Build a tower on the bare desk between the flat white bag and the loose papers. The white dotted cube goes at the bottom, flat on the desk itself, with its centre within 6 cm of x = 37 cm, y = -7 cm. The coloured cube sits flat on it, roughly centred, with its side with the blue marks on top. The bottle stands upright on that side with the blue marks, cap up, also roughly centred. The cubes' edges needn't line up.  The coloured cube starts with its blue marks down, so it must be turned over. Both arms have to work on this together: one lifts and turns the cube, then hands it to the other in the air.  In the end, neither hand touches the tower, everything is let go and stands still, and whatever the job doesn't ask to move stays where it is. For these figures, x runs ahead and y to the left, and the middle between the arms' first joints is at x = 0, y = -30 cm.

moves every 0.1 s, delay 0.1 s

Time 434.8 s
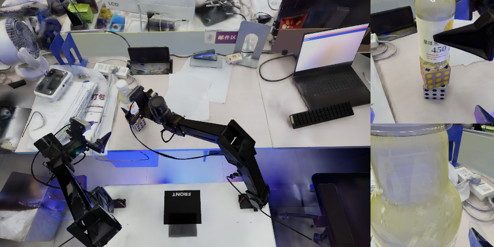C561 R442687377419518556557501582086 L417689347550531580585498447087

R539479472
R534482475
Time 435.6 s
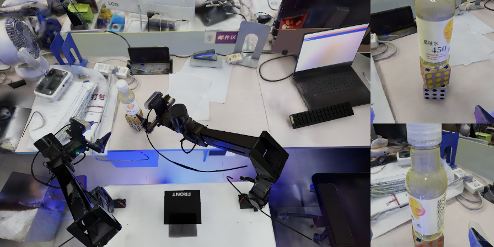C561 R459679365419515556557501582086 L417689347550531580585498447087

hold
hold
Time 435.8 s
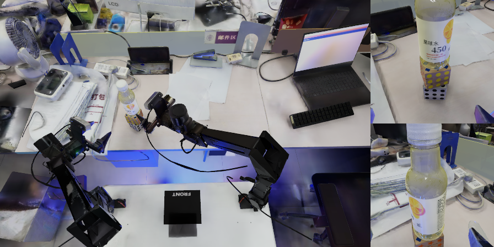C561 R459679365419515556557501582086 L417689347550531580585498447087

hold
hold
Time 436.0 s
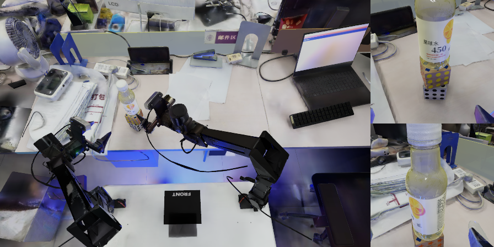C561 R459679365419515556557501582086 L417689347550531580585498447087

hold
hold
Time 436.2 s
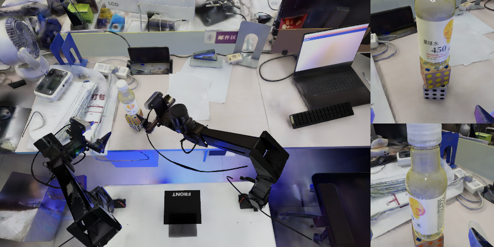C561 R459679365419515556557501582086 L417689347550531580585498447087

hold
hold
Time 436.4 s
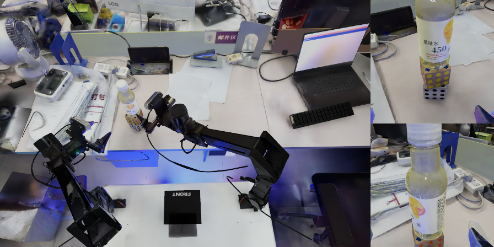C561 R459679365419515556557501582086 L417689347550531580585498447087

hold
hold
